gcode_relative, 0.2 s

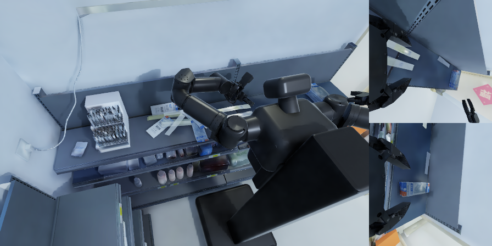R 249 -681 171, 83 0 -56, 5 -100 7, 103. L 380 -94 132, 20 -68 -71, -94 -35 6, 102. Camera -367 512 1027, 59 -14 -80, -23 -97 0

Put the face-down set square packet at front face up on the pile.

T1 G91 G1 X0.0 Y0.0 Z0.0 A0.0 B0.0 C0.0 S102.8
T2 G91 G1 X27.7 Y28.7 Z2.7 A-1.9 B2.4 C14.1 S103.0
